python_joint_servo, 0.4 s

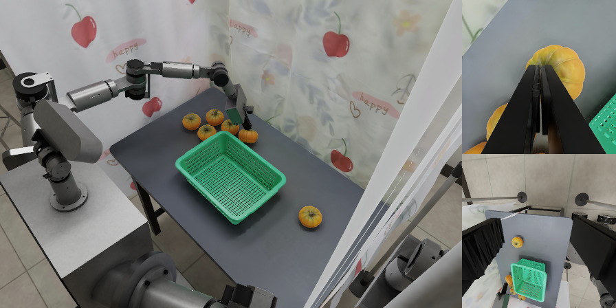R joints 120 61 -116 -108 157 67 96, 283 -519 398, 28 0 -96, -96 -4 -28, 72. L joints 1 72 -9 -35 -99 58 16, 655 186 88, 25 -29 -92, -77 -64 0, 2. Camera -75 -477 1065, 45 47 -76, 72 -69 0
right.servo_j([2.087, 1.061, -2.025, -1.884, 2.737, 1.169, 1.673])
right.gripper.move(0.072)
left.servo_j([0.023, 1.249, -0.153, -0.618, -1.722, 1.006, 0.278])
left.gripper.move(0.002)

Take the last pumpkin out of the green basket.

left.servo_j([0.038, 1.261, -0.151, -0.599, -1.723, 0.990, 0.291])
left.gripper.move(0.040)
